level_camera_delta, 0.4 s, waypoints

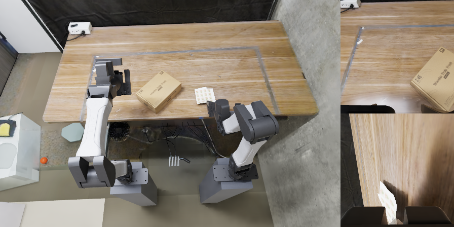R 179 931 559, 2 51 86, 0 86 -51, 1. L -242 727 506, -4 67 74, 100 2 4, 74. Camera 952, -2 88 47, 100 2 0

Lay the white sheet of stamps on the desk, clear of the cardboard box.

R500501500499500500520 L500500500500500500440
